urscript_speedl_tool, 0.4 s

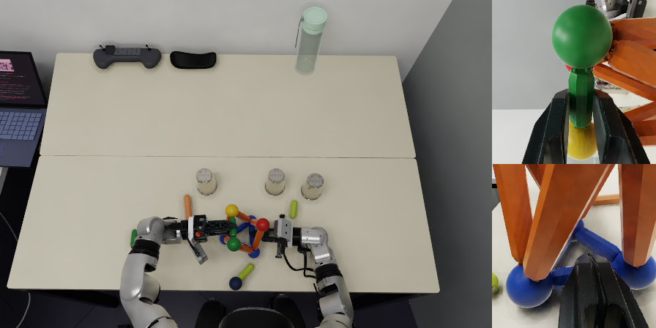R 12 987 247, -98 16 10, 9 -2 100, 0. L -42 895 242, 100 0 6, 0 100 0, 16. Camera 1020, -1 91 42, 100 1 0

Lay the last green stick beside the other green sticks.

speedl(in_tool([0.000, 0.000, 0.000, 0.00, 0.00, 0.00]), a=5) # right
rq_move(255) # right
speedl(in_tool([0.000, -0.065, -0.001, -0.01, 0.00, 0.00]), a=5) # left
rq_move(255) # left
